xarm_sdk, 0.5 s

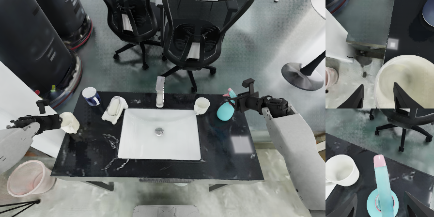R 622 -310 180, 70 33 -64, 43 -90 0, 59. L 528 566 97, 56 9 -82, 17 -99 0, 37. Base. Head 0 58. Camera 158 59 814, 53 -2 -85, 0 -100 2
right.set_servo_cartesian([621.9, -309.8, 179.6, -179.7, -50.5, 25.2])
right.set_gripper_position(559)
left.set_servo_cartesian([528.5, 566.3, 97.2, 179.9, -34.8, 9.6])
left.set_gripper_position(350)
base.move(0.0, 0.0, 0.0)
head.move(0.0, 58.4)

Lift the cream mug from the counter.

right.set_servo_cartesian([593.0, -330.0, 207.0, -180.9, -50.2, 25.7])
right.set_gripper_position(571)
left.set_servo_cartesian([540.4, 567.5, 85.7, 179.3, -35.1, 9.9])
left.set_gripper_position(0)
